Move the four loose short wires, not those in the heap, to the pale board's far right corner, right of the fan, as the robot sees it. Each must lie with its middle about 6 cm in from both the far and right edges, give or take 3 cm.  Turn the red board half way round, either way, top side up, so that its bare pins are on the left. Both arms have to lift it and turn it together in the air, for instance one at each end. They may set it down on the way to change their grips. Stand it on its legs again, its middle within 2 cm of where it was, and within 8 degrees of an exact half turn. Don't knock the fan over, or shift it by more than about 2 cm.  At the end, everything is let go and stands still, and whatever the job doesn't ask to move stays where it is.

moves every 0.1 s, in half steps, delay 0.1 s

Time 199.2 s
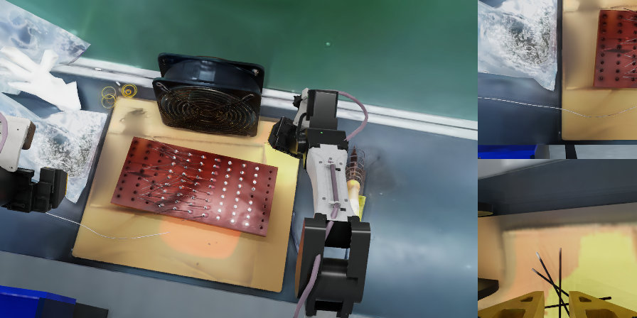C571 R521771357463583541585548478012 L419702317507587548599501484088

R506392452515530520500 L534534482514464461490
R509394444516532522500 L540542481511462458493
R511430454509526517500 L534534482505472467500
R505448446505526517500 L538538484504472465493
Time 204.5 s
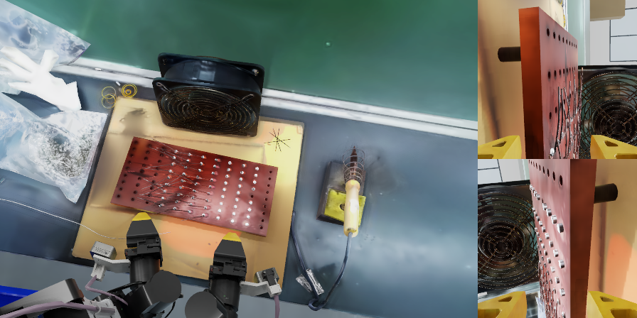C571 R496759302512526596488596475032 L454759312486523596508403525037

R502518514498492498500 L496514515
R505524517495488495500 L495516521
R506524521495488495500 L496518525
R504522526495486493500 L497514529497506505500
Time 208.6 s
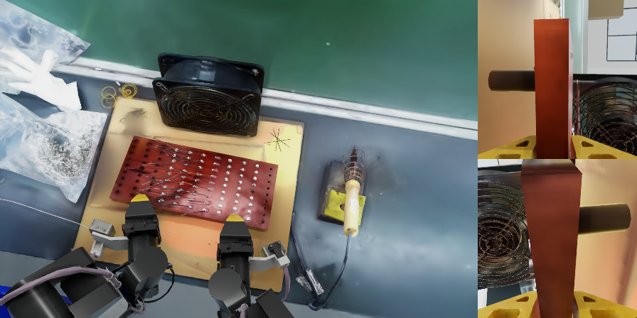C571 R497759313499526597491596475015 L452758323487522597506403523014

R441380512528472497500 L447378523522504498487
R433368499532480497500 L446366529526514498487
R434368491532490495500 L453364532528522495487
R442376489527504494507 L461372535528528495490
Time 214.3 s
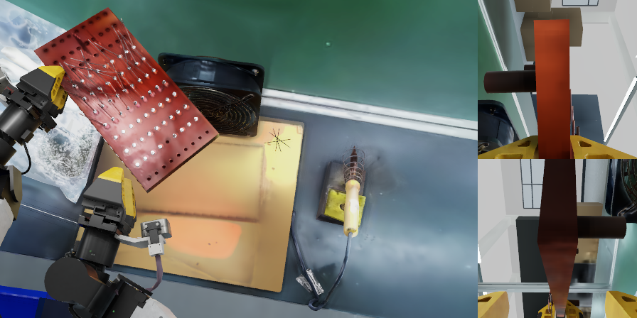C571 R455698315522499597499600501052 L428699362554503584502400503013

R513514433498454500500
R521514440498454500500
R529518455498454500500 L498498500502502502490
R533520466498454498500
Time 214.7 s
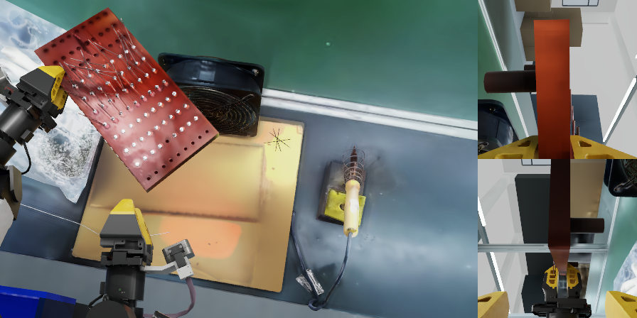C571 R459697302499499600498600501052 L428699362554503584501400503013

R540522487498454498500
R552522506498456498500 L502498502502504502490
R552524520498460498500
R542524523496458499500 L500498502502506502490
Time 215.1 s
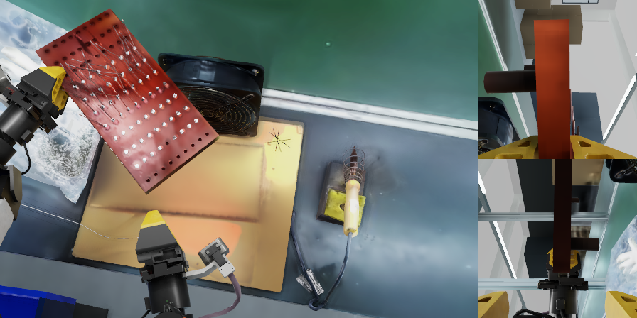C571 R470697299479498598497600502052 L428699362555503583501400503013

R533526527493460497500 L499498504
R529528526493460497500 L497498505
R525528526494460499500 L493500507
R523530527493462497500 L491500508500500500490
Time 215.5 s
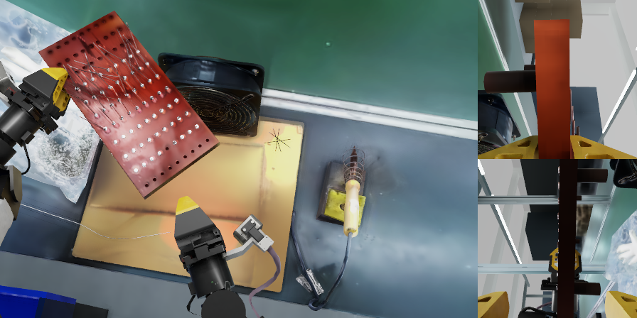C571 R480696304465497594497600502052 L429699361558503582501400503013

R521532527491462497500 L491500510
R523532529491462497500 L491500510
R526534534489460498500 L495498509
R527532540490460500500 L497496505
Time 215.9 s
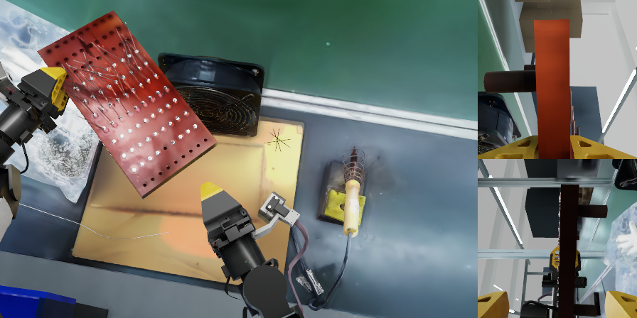C571 R488697310453498588497600501052 L428699362558503582501400503013

R528520548492456501500 L498496502
R529502554496454503500
R524496559498452502500
R518498560496452503500
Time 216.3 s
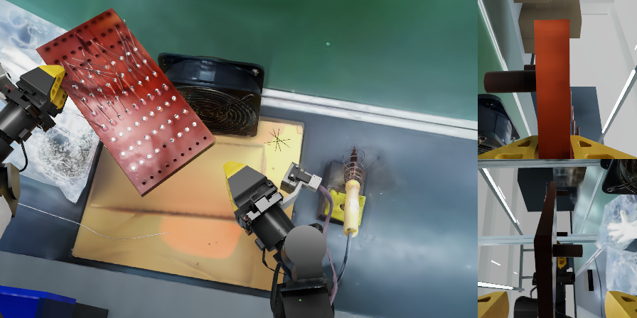C571 R496700319439500579498600498052 L428699362558502582501400502013

R504502562496452503500
R498502565496454503500
R485504567496456503500
R479506570496458501500
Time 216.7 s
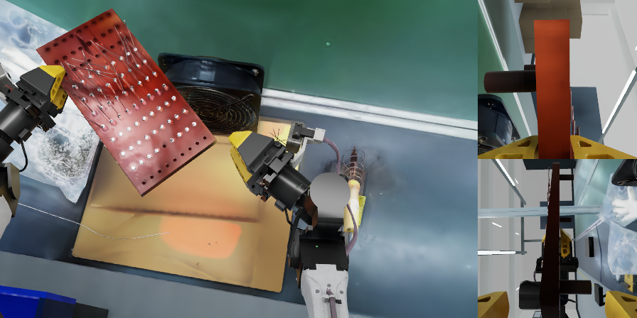C571 R496699330422500563497600496052 L428699362558503582501400502013

R471508570498460500500
R462510567498462500500
R453514562496466501500
R440516556496466501500
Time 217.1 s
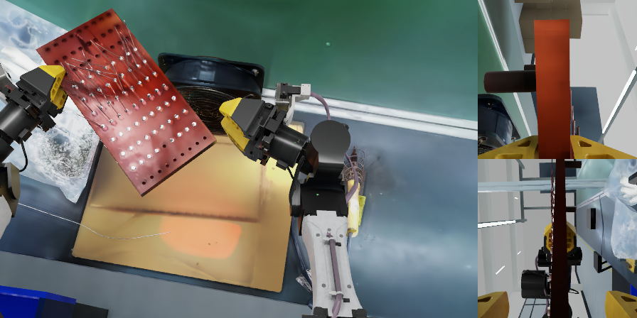C571 R492698341411499547497600497052 L428699362558503582501400503013

R457518537496476501500
R463520534496480501500
R467520536494484501500
R464520540494484499500
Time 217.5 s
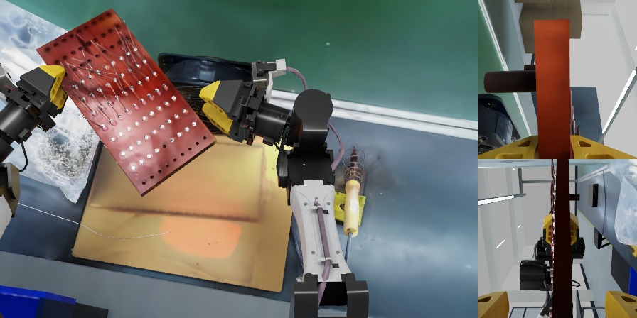C571 R484697347406499534497600497052 L428699362558503582501400503013

R473526531492488499500
R478524528496492501500
R482522525496492501500
R480524528494494501500
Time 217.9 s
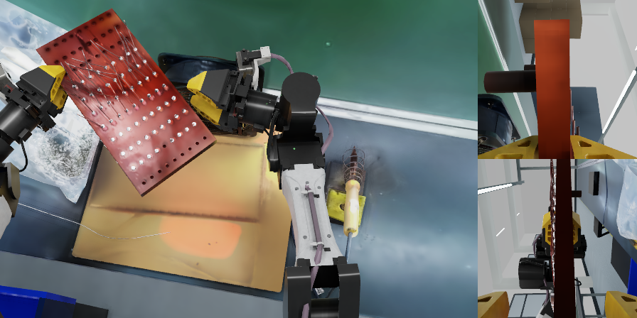C571 R479697350404499527498600497052 L428699362558503582501400503013

R482524525494494499500
R484526525492494499500
R484526525494494499500
R484528525494494501500
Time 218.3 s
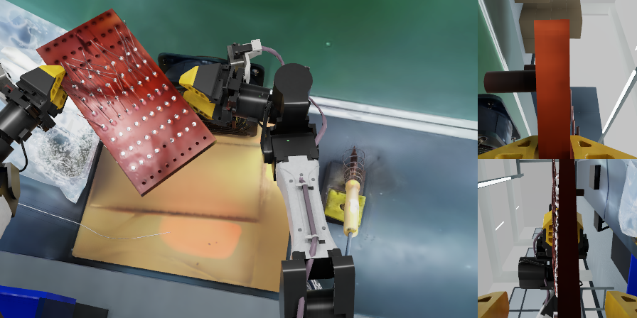C571 R476697351403499524498600496052 L428699362558503582501400503013

R487528522494496501500
R491530520494498499500
R497526519492500499500
R499524518
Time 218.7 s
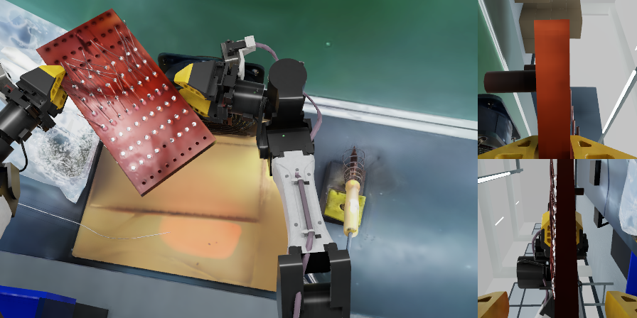C571 R475697352402499522498600496052 L428699362558503582501400503013

R499526518
R499528518
R500526514
R499516508
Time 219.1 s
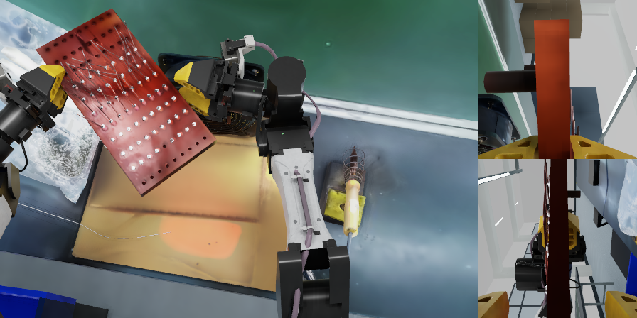C571 R474699353402499521498600495052 L428699362558503582501400503013

R501502504
hold
hold
hold
